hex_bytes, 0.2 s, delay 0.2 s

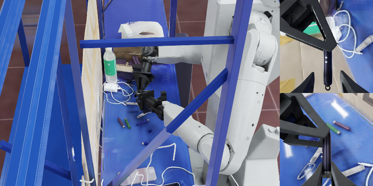R 1 1471 1619, -22 53 -82, -91 20 36, 12. L -11 1458 1571, -60 26 76, 6 96 -28, 37. Camera 1564, 0 68 74, 100 0 0

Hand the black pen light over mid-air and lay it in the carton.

7E68537826C47E7840FFF7C28236B68227D1724936
